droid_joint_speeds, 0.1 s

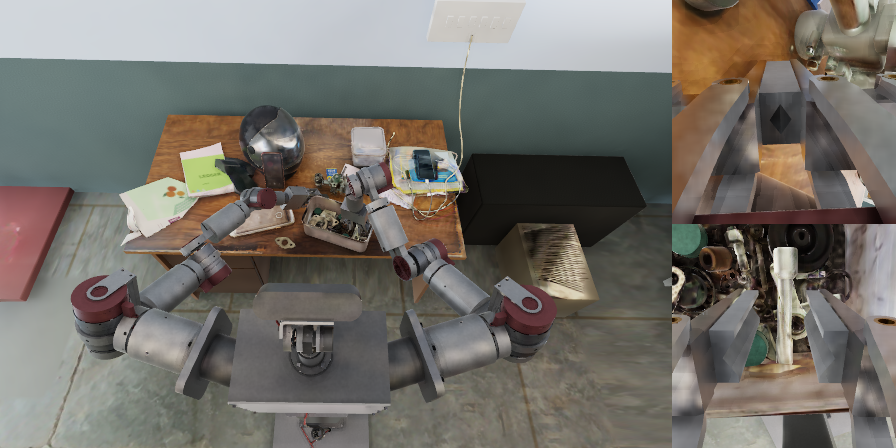R joints 164 -109 -79 -41 -22 105 46, 464 -115 80, 18 -7 -98, -39 -92 0, 27. L joints 24 102 -52 -13 -70 30 -42, 631 2 20, 43 -67 -61, 30 -53 79, 0. Camera -179 -34 1234, 50 -1 -87, 1 -100 2

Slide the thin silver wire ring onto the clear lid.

[0.00, 0.00, 0.00, 0.00, 0.00, 0.00, 0.00, 0.68, 0.15, -0.13, 0.12, -0.31, 0.08, 0.02, -0.18, 1.00]
